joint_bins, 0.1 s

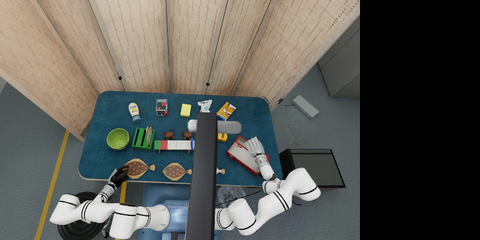R joints 36 -46 -9 -108 -64 59 -43, 382 -437 174, 7 -23 -97, 93 37 -2, 19, tips -30 84 133, -35 118 132, -30 80 72, -46 84 67, -64 89 60. L joints -10 -70 13 -84 99 66 -120, 257 330 138, 64 -58 50, 67 11 -73, 23, tips 34 81 133, 39 120 131, 32 81 71, 49 85 65, 65 90 57. Camera 4 31 1297, 45 -1 -89, 2 -100 2

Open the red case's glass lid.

133 132 129 142 116 113 154 0 128 128 128 128 128 128 128 128 128 128 128 128 128 128 128 128 128 128 128 128 128 128 73 128 128 128 128 128 128 128 128 128 128 128 128 128 128 128
